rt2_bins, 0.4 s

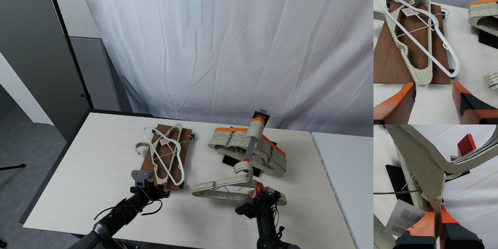R 262 -231 190, 99 -3 -16, 13 -44 89, 4. L 248 181 151, 70 -27 -66, -14 -96 25, 50. Camera -95 46 946, 66 4 -75, 9 -100 2

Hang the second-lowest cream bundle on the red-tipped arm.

0 141 124 128 126 124 119 255 128 128 128 128 128 128 127
